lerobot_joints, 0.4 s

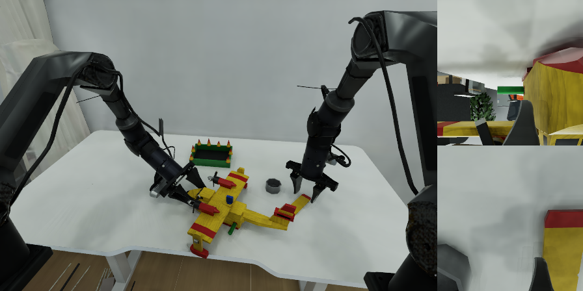R joints 6 133 -65 1 28 47, 348 -259 37, -2 0 -100, -66 -75 1, 48. L joints -11 144 -73 -69 60 -24, 297 57 49, -28 -77 -57, 94 -34 0, 59. Camera -175 -57 511, 85 9 -52, 11 -99 0
{"right_j1.pos": 5.8, "right_j2.pos": 133.1, "right_j3.pos": -65.3, "right_j4.pos": 0.5, "right_j5.pos": 28.2, "right_j6.pos": 47.5, "right_grip.pos": 48, "left_j1.pos": -10.8, "left_j2.pos": 144.4, "left_j3.pos": -72.6, "left_j4.pos": -68.9, "left_j5.pos": 59.8, "left_j6.pos": -24.0, "left_grip.pos": 59}

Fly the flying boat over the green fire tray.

{"right_j1.pos": 6.0, "right_j2.pos": 135.7, "right_j3.pos": -65.5, "right_j4.pos": 0.7, "right_j5.pos": 24.2, "right_j6.pos": 47.1, "right_grip.pos": 46, "left_j1.pos": -12.9, "left_j2.pos": 145.9, "left_j3.pos": -73.0, "left_j4.pos": -71.2, "left_j5.pos": 58.5, "left_j6.pos": -23.2, "left_grip.pos": 60}
